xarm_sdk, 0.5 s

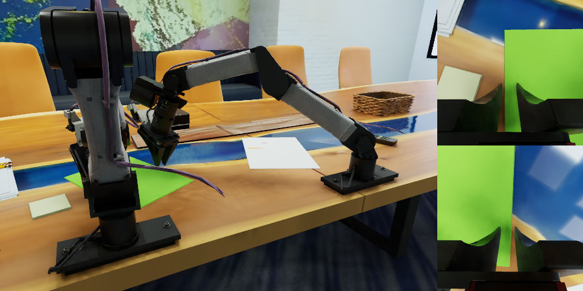R 317 152 28, 33 25 -91, 47 -88 -7, 25. L 267 347 27, 76 36 -55, 43 -90 1, 26. Camera -490 343 363, 85 -40 -33, -43 -90 0
right.set_servo_cartesian([317.1, 152.2, 27.9, -175.8, -24.1, 26.2])
right.set_gripper_position(244)
left.set_servo_cartesian([266.6, 346.9, 27.2, 179.0, -56.9, 26.5])
left.set_gripper_position(254)

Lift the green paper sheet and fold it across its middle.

right.set_servo_cartesian([315.2, 149.3, 22.9, -176.2, -23.5, 26.4])
left.set_servo_cartesian([256.5, 347.9, 17.5, 180.7, -55.4, 25.2])
left.set_gripper_position(244)
